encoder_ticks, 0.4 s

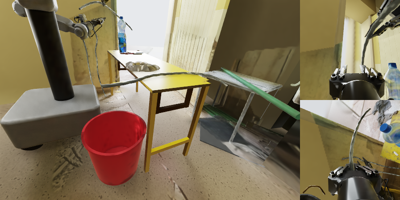R joints 6 77 -44 99 147 -20 39, 375 320 377, 0 87 -49, 28 -47 -84, 13. L joints 87 -74 -14 -104 13 -29 -69, 374 376 286, 68 62 38, 66 -75 6, 41. Camera 176 -1029 199, 42 78 -47, 90 -43 7
2115,2923,1549,3172,3722,1815,2492,13,3038,1206,1889,867,2195,1713,1262,41

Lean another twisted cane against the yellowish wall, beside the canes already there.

2115,2954,1548,3142,3753,1813,2503,0,2996,1198,1888,891,2217,1699,1253,42
